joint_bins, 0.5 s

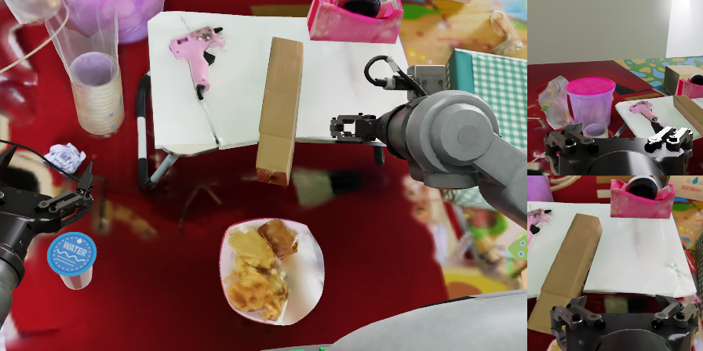R joints -27 57 -23 112 101 -35 81, 515 -110 337, 60 -1 -80, 2 -100 2, 97. L joints 97 -71 -58 -117 -23 12 29, 424 340 394, 93 -24 -27, -24 -97 1, 97. Camera 3 205 1080, 49 -17 -86, -9 -99 15

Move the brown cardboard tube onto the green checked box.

155 164 93 92 124 156 148 255 128 128 128 128 128 128 128 255
